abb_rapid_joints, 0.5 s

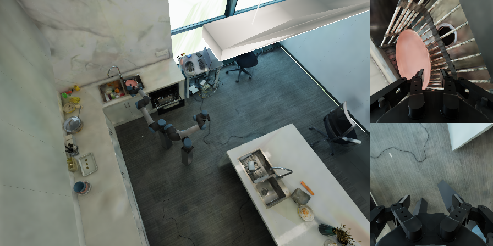R joints -204 -117 112 -85 -91 18, 327 -255 699, 0 -2 -100, -67 -74 2, 85. L joints -107 -18 39 -150 -99 124, 205 1234 392, 33 55 -77, -70 -41 -59, 32. Camera -727 -806 2987, 35 29 -89, 64 -77 0
T_ROB_R: MoveAbsJ [-204.3,-116.6,111.7,-85.3,-91.0,17.8], vmax, fine, tool0;
T_ROB_R: g_MoveTo 84.9;
T_ROB_L: MoveAbsJ [-107.1,-17.8,39.4,-150.4,-99.0,123.5], vmax, fine, tool0;
T_ROB_L: g_MoveTo 32.3;

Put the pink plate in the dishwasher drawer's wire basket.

T_ROB_L: MoveAbsJ [-107.4,-14.3,34.3,-148.6,-98.8,123.0], vmax, fine, tool0;
T_ROB_L: g_MoveTo 32.7;
